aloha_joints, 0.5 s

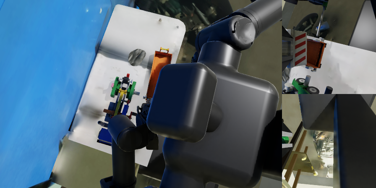R joints 61 -52 5 -133 110 -47 -1, -38 -132 54, -11 69 -71, -9 71 70, 13. L joints -19 22 -59 -132 -85 -86 -58, 120 -74 147, 1 -54 -84, 94 29 -18, 25. Camera 124 99 1150, 6 -18 -98, -95 -32 0
[-0.340, 0.382, -1.024, -2.299, -1.480, -1.496, -1.012, 0.24, 1.068, -0.900, 0.085, -2.322, 1.917, -0.814, -0.022, 0.12]

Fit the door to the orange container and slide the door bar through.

[-0.512, 0.501, -1.334, -2.409, -2.053, -1.280, -0.541, 0.00, 1.068, -0.900, 0.085, -2.322, 1.917, -0.814, -0.022, 0.00]
